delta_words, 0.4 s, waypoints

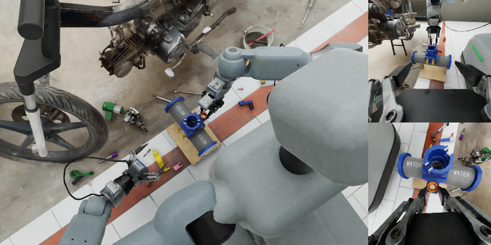R 84 1166 337, -25 91 -34, -77 2 64, 27. L -97 1076 163, 64 33 70, 74 -3 -67, 101. Camera 1376, 0 97 25, 100 0 0

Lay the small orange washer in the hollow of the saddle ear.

R left 1 down 3 tipaway 0 close 27 L right 0 tipaway 0 open 1
